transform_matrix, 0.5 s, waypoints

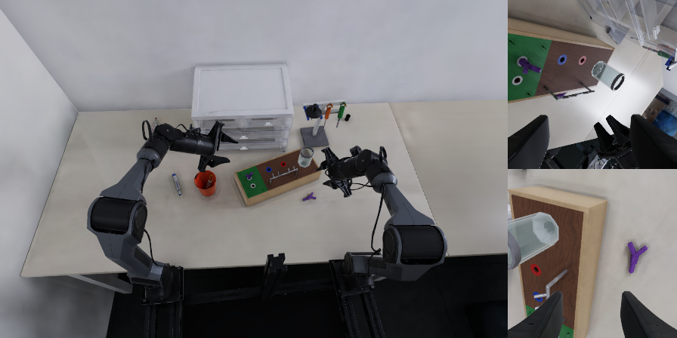R 286 -233 152, 33 30 -89, -81 -40 -43, 42. L 346 75 232, 20 -76 -61, 57 -42 71, 60. Camera -159 30 990, 50 -3 -87, -5 -100 1
right matrix: 0.486 -0.810 0.329 0.286 -0.866 -0.396 0.305 -0.233 -0.116 -0.433 -0.894 0.152; gripper: 0.042
left matrix: 0.799 0.566 0.201 0.346 0.490 -0.420 -0.764 0.075 -0.348 0.709 -0.613 0.232; gripper: 0.060

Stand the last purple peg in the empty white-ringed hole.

right matrix: 0.343 -0.934 -0.098 0.284 -0.882 -0.356 0.308 -0.235 -0.322 -0.019 -0.946 0.044
left matrix: 0.800 0.566 0.200 0.346 0.489 -0.421 -0.764 0.075 -0.348 0.709 -0.614 0.232
